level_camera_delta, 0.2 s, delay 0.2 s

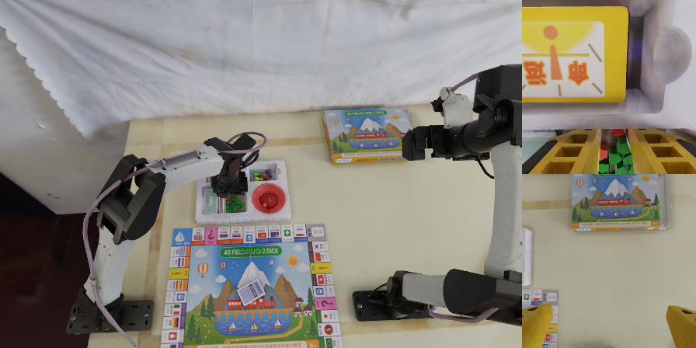R 369 554 399, -2 88 47, 100 1 4, 94. L -87 857 452, -1 99 15, 100 0 7, 21. Camera 874, 0 86 51, 100 0 0

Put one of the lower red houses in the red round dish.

R500500500 L502498503501500499501
